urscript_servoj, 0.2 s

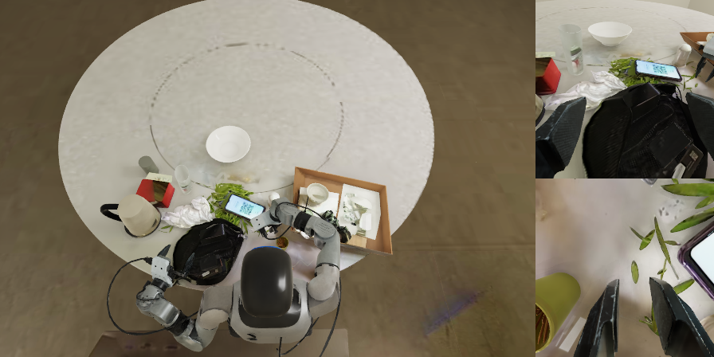R joints -77 -24 77 24 13 24 66, 289 -3 35, -13 23 -96, 91 42 -2, 23. L joints 16 20 76 -37 -20 47 -84, 164 289 176, 90 -35 -24, -35 -93 4, 82. Camera -89 9 1140, 48 -1 -88, -1 -100 0
servoj([-1.3509, -0.4230, 1.3490, 0.4262, 0.2288, 0.4203, 1.1471]) # right
rq_move(183) # right
servoj([0.2821, 0.3505, 1.3183, -0.6544, -0.3503, 0.8182, -1.4679]) # left
rq_move(0) # left

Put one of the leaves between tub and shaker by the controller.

servoj([-1.3543, -0.4195, 1.3496, 0.4283, 0.2245, 0.4229, 1.1468]) # right
rq_move(181) # right
